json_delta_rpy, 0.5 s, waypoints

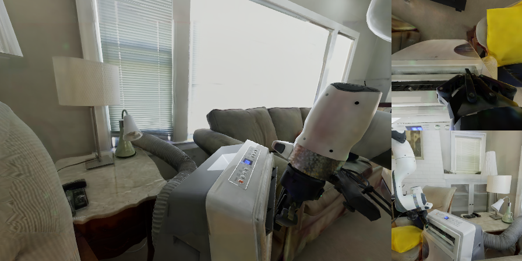R 390 308 171, 21 6 -98, -21 98 1, 0. Camera 343 688 494, 63 -74 -26, -76 -65 3

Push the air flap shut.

{"arm": {"position": {"x": 14.0, "y": -0.6, "z": 14.9}, "rotation": {"roll": -0.9, "pitch": -0.4, "yaw": 0.5}}}
